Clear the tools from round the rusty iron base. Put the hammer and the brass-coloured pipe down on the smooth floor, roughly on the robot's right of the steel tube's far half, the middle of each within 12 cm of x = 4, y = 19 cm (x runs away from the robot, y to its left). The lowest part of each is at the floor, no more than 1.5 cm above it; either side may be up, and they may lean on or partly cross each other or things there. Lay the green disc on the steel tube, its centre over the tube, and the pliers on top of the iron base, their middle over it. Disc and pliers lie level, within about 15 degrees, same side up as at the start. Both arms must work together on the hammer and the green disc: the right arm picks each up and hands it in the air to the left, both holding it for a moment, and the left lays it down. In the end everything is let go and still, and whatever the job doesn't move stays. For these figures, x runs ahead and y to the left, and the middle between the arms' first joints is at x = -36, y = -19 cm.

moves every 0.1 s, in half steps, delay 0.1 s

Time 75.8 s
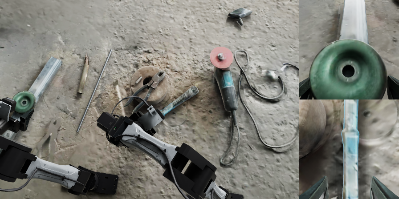C575 R497755302541582540562507422050 L374754318532557576591503460089

R510490513507500491500 L508508481491500493500
R509490509507500493500 L508508481491498493500
R507490509505500493500 L508506481491498493500
R509492507505500493500 L508508481491498493500
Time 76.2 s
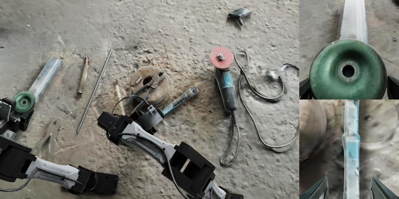C575 R497754303542581541562507422050 L374754318532557576591503460089

R507492507505500493500 L508508481491498493500
R509492507505500493500 L508508481491498493500
R509492507505500493500 L508508481491500493500
R509492507505500493500 L506506481491498493500
R509492507505500493500 L506506483493498495500
R507492507505500493500 L506506485493500495500
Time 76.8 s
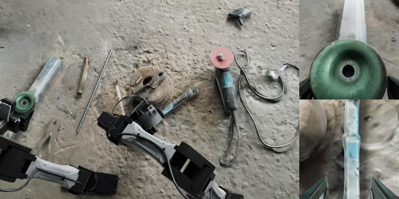C575 R497754303542581541562507422050 L375754317532557576592502460089

R507494505503500496500 L506508485493500495500
R504496503 L506506485493500495500
R504496501 L504506485493500495500
R504496501 L504506485493500495500
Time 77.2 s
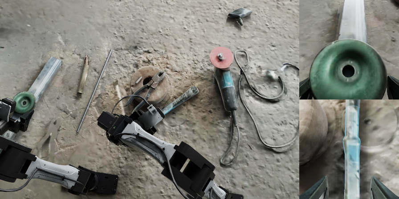C575 R498754303543580542562507422050 L375754317532557576592502460089

R502496502 L504506485494500497500
R502498502 L504506485494500497500
R502496502 L504506485494500497500
R504498503 L504506485494500497500
R505498505 L504506485494500497500
R509502507501502496500 L504506485494500497500
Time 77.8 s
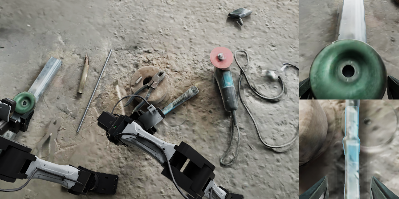C575 R498754303543580542562507422050 L375754317532557576592502460089

R509504507 L502506488494500497500
R509514507499502494500 L503506492494500499500
R507522505497502492500 L501506496
R504518503497502494500 L499506496
